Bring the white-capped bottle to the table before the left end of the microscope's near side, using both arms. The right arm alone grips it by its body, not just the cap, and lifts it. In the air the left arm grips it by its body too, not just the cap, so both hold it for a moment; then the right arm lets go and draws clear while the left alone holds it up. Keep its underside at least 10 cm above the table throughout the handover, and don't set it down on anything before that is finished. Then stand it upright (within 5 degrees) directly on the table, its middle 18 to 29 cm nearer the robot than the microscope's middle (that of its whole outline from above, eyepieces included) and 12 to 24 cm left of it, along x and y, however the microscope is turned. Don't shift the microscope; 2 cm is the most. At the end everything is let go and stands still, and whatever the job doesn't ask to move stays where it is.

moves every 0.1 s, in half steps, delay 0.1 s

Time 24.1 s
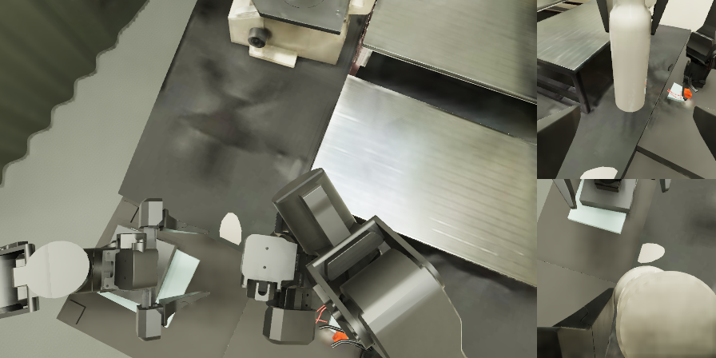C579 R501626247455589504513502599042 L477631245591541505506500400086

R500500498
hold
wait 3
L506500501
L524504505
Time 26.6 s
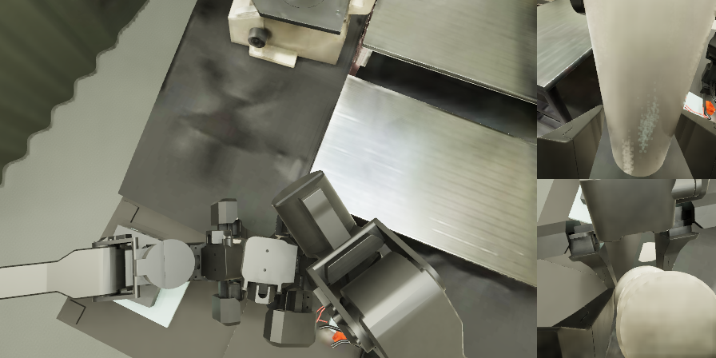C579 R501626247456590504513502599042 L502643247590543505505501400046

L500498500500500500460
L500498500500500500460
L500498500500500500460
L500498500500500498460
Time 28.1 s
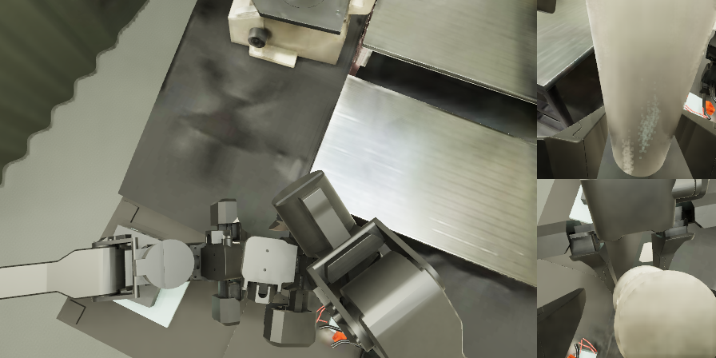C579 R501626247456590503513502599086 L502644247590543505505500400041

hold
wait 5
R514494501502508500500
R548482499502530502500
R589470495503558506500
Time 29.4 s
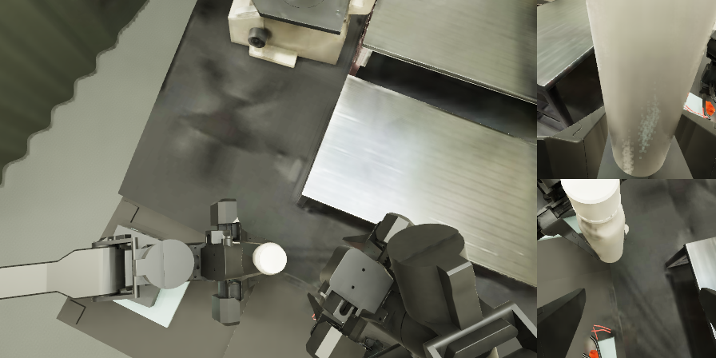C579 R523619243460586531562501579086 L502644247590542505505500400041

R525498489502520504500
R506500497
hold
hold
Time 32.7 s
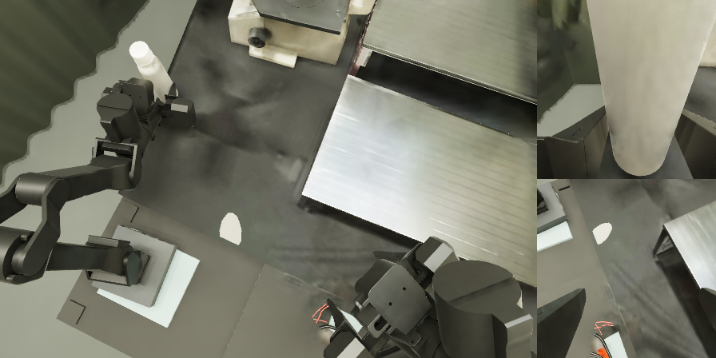C579 R529618241463585538573501569086 L441671341515539591599499484041

L501516506
L501514506
L501510506
L500512504
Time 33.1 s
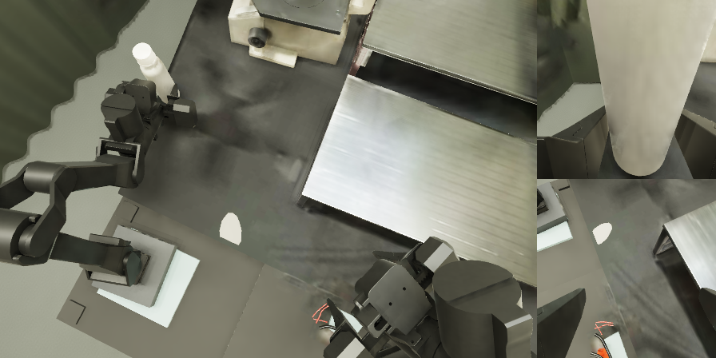C579 R529618241463585538573501569086 L442674342515539591599499484041

L500510504
L502510504
L502508504
L502508504
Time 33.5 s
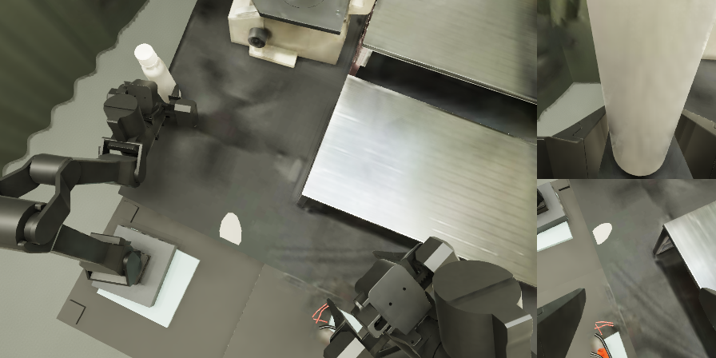C579 R529618241463585538573501569086 L442675343515539591599499484041

L500508504
L500510504
L499508506
L502508504
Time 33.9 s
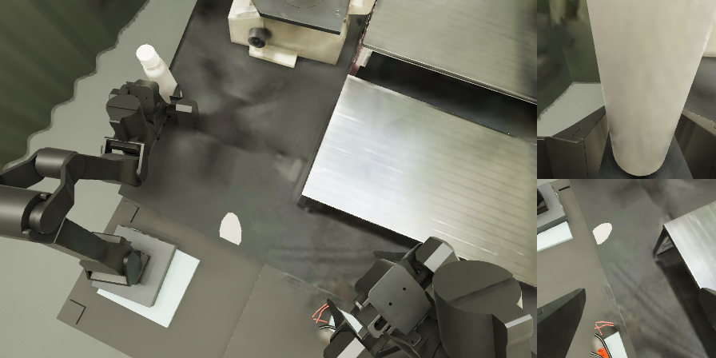C579 R529618241463585538573501569086 L442677343515539591599499484041

L502508504
L500510504
L500506504
hold
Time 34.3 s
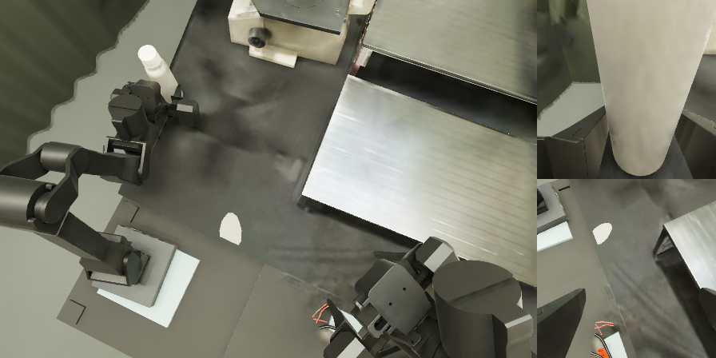C579 R529618241463585538573501569086 L442679344515539591599499484041

hold
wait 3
L500500502500500500540
L500502500500500500540
L500500500500500500540
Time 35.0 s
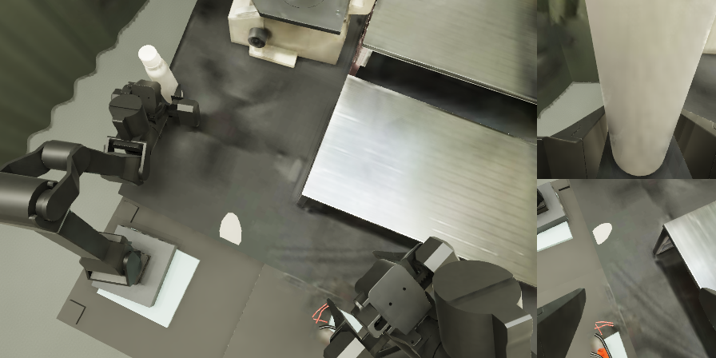C579 R529618241463585538573501569086 L442679345515539591599499484052

L500502498500500500523
hold
hold
hold
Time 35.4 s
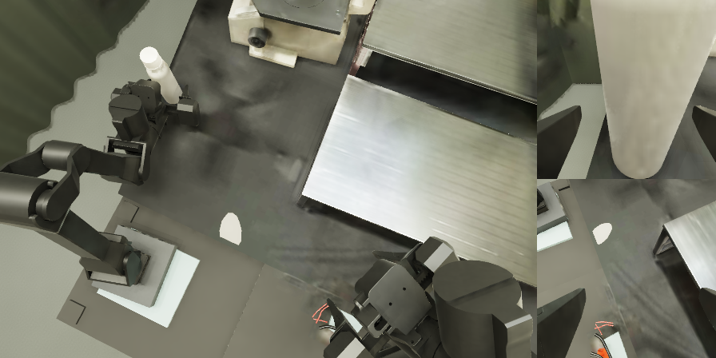C579 R529618241463585538573501569086 L442678345515538591599499484084

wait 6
L497496490
L494484465
L490474439
L488476420
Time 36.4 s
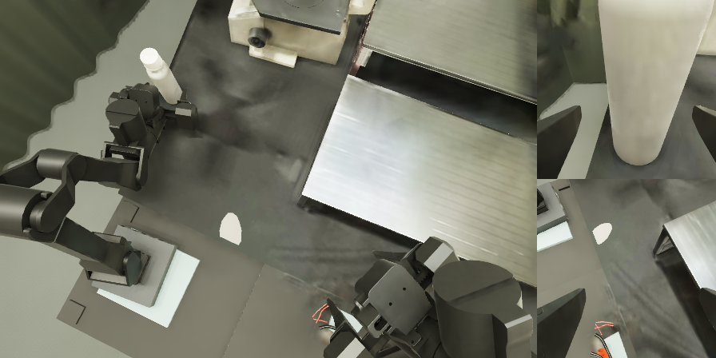C579 R529618241463585538573501569086 L441677340515538591599499484084

L488482424
L492492445
L497498476
L501500494
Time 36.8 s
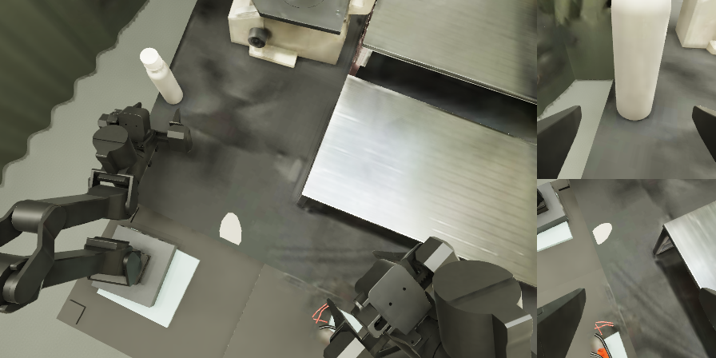C579 R529618241463585538573501569086 L439674327515538591599499484084

hold
hold
hold
hold
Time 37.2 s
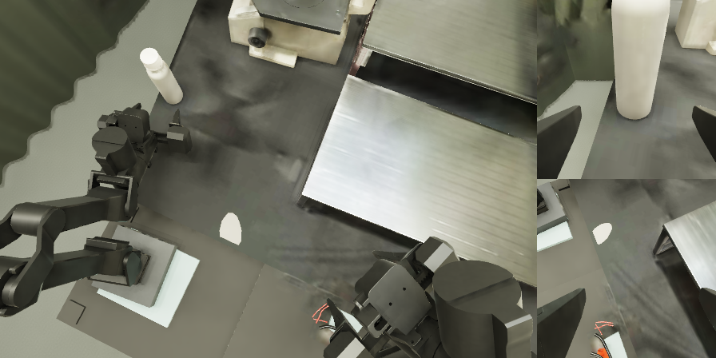C579 R529618241463585538573501569086 L439673327515538591599499484084

hold
hold
hold
hold
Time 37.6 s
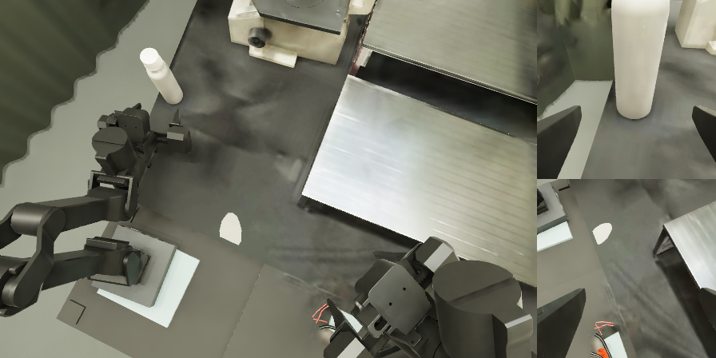C579 R529618241463585538573501569086 L439673327515538591599499484084

hold
hold
hold
hold
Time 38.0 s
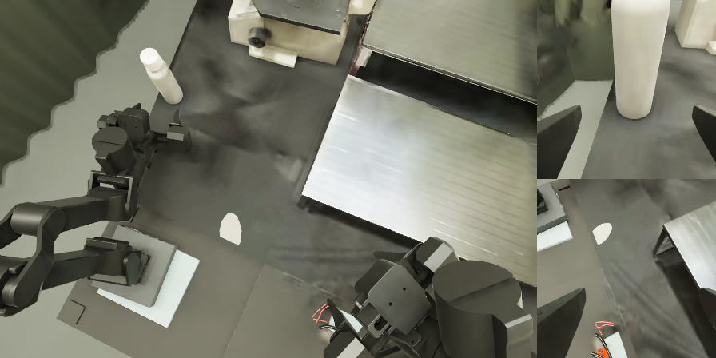C579 R529618241463585538573501569086 L439673327515538591599499484084

hold
hold
hold
hold
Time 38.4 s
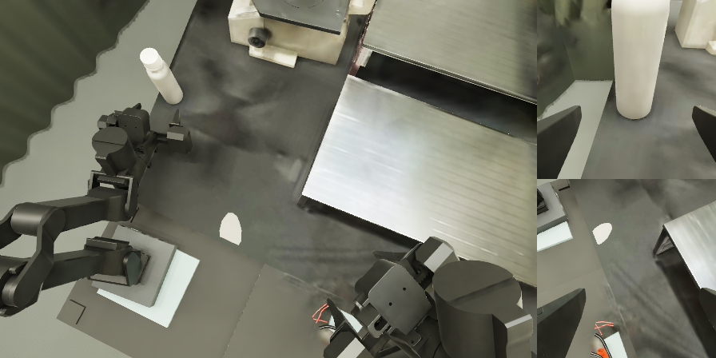C579 R529618241463585538573501569086 L439673327515538591599499484084

done
